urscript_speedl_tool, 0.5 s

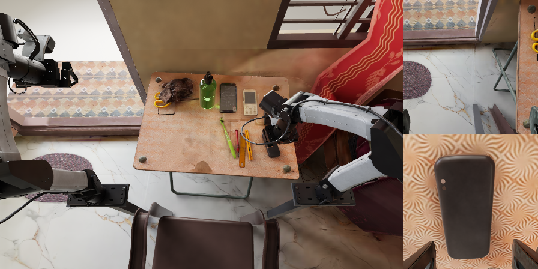R 269 796 335, 4 100 -4, 98 -3 18, 61. L -423 530 423, 1 89 45, 100 0 0, 98. Camera 843, -1 91 42, 100 1 0

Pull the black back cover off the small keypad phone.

speedl(in_tool([0.000, -0.001, 0.032, 0.00, 0.00, -0.01]), a=5) # right
rq_move(99) # right
speedl(in_tool([0.000, 0.000, 0.000, 0.00, 0.00, 0.00]), a=5) # left
rq_move(0) # left
